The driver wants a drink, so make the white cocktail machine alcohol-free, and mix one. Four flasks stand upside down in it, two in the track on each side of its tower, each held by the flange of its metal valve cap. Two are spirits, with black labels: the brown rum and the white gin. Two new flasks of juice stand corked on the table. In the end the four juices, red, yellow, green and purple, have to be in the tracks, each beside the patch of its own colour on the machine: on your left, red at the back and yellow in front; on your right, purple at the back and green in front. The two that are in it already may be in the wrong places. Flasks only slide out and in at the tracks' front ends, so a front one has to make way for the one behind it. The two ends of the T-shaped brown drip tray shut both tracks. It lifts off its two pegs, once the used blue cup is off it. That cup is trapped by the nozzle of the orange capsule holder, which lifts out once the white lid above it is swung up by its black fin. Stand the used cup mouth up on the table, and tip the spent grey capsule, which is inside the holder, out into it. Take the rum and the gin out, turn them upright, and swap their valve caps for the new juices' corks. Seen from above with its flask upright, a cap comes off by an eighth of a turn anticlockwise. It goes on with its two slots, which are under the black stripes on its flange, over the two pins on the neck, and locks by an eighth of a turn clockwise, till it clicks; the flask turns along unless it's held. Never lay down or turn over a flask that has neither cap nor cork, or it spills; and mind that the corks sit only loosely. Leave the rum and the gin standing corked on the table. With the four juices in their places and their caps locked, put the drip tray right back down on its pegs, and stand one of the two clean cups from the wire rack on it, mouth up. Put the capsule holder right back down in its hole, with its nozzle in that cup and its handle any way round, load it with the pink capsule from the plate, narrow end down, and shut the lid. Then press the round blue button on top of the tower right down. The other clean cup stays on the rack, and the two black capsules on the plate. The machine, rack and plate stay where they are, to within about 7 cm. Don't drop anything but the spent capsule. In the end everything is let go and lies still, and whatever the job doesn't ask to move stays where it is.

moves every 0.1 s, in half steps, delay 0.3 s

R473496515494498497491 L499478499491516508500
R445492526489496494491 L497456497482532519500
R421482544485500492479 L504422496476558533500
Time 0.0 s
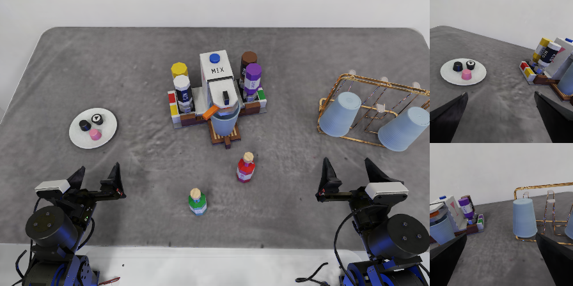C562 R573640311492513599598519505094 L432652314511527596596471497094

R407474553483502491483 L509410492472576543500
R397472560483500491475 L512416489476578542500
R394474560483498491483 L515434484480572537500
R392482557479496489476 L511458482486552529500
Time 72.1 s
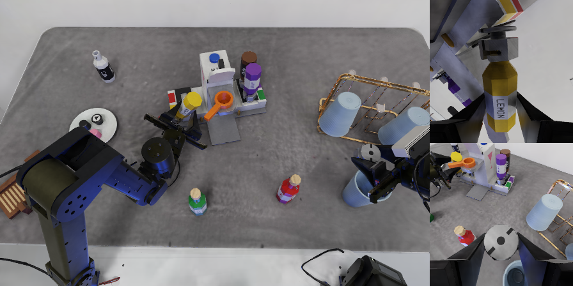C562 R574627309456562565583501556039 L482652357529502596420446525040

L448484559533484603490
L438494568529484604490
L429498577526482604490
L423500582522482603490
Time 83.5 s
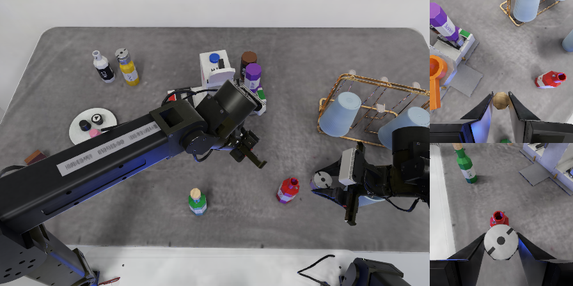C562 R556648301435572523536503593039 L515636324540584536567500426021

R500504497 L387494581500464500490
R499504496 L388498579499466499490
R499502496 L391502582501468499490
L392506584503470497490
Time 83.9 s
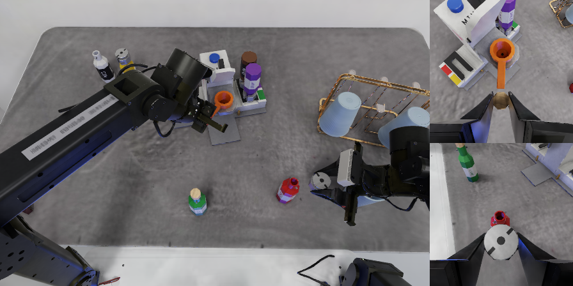C562 R556648301435573522535502594039 L491635340528586543584500445021

L395508584506470497490
L395506587507472496490
L395506587509474497490
L393506588509474497490
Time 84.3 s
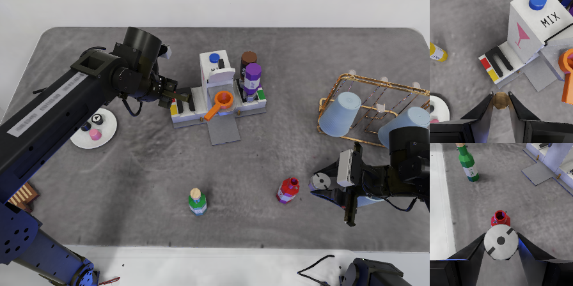C562 R556649301435573522535503594039 L472637354518587546593500463021

L392502587511474498490
L392502584511476498490
L391500585511478498490
L389498584511478498490
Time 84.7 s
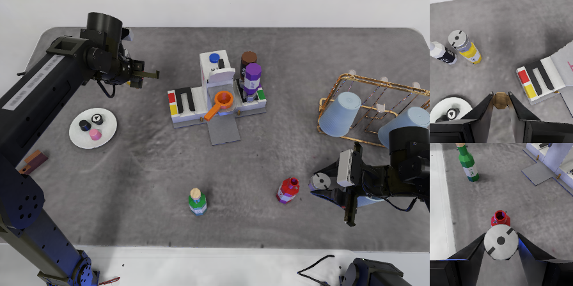C562 R556649301435573522535503594039 L447640372508585552599500484021

L398498575511480498490
L407496567511482500490
L433494551508488500490
L452494536506492500490
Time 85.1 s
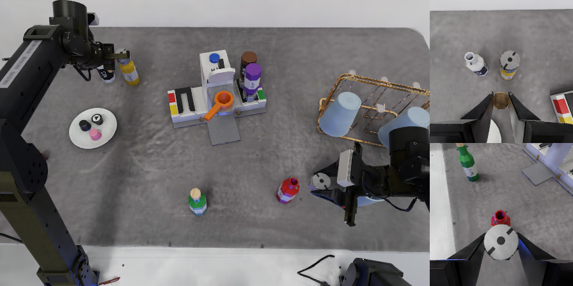C562 R556649301435573522535503594039 L426642388500582557600500501021

L477492519504496499490
L493494507
L501494504
L501494504
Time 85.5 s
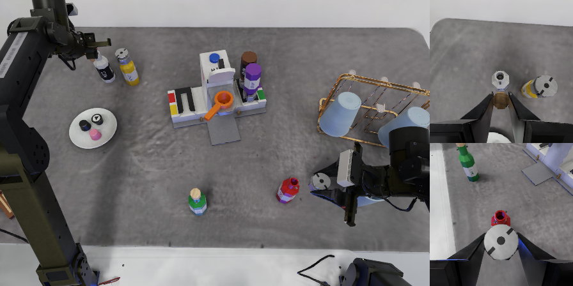C562 R556649301435573522535503594039 L413643397495580560600500509021

L500494503
L501496501
L500496503
L500496503
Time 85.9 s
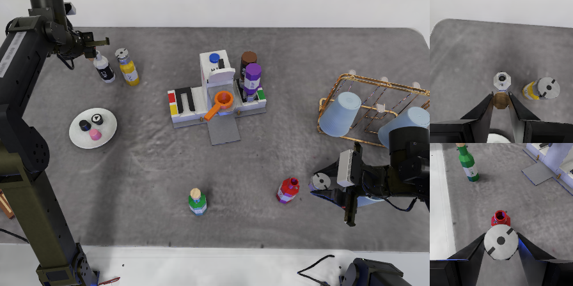C562 R556649301435573522535503594039 L412643397495580560600499509021

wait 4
L498504521
L497508544
L497516547
L497520538
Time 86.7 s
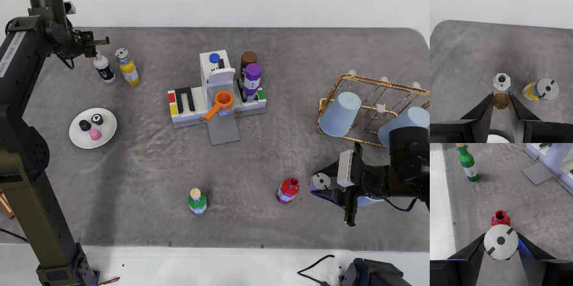C562 R556649301435573522535503594039 L412642398495579561600499509021

L498514518
L501510501
L500514497
L500522497
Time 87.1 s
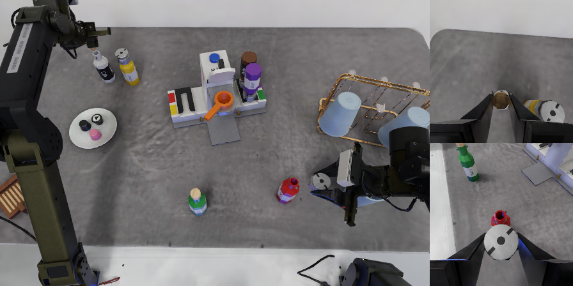C562 R556649301435573522535503594039 L412643407495579562600499509021

L500528497
L500520500
L500512500
L500514500
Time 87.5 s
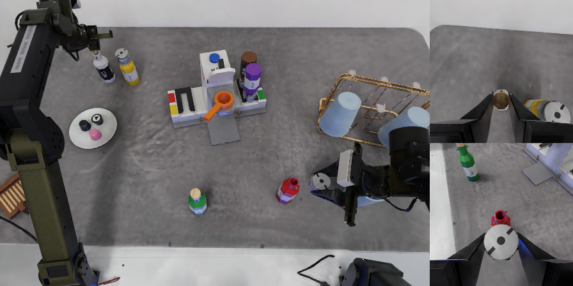C562 R556649301435573522535503594039 L412647407495580560600499509021

L500506500
L500504497
L500504494
L500504494
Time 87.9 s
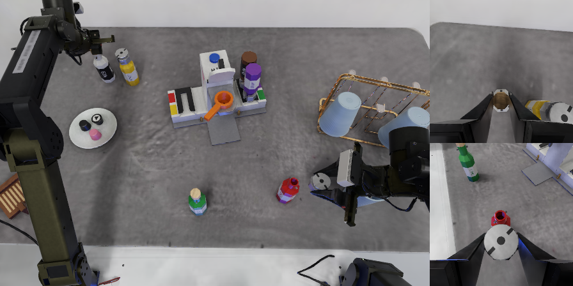C562 R556649301435573522535503594039 L412650408495579561600499509021

L499504496
L500504497
L500504497
L500504497
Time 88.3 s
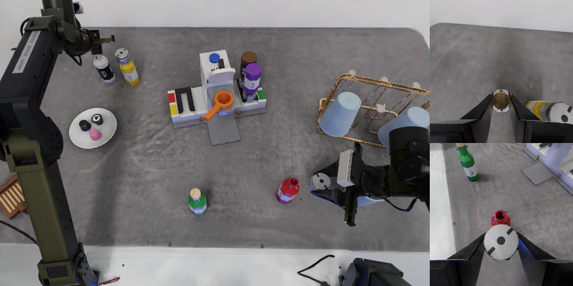C562 R556649301435573522535503594039 L412650408495579561600499509021

L500504497
L500504497
L500504497
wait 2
L501502499499500501522
L501502499499500501522
L500502500500500500517
L496498504
L496494504
L498494504
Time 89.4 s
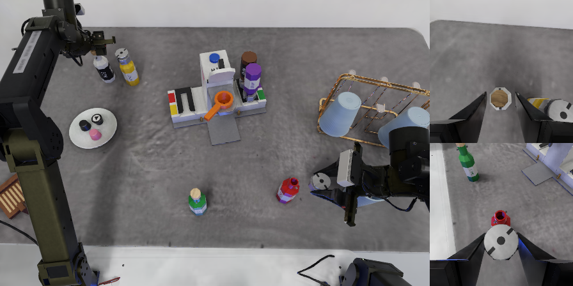C562 R556649301435573522535503594039 L412651407495580560600499508041

L498496504
L499496501
hold
L500474489
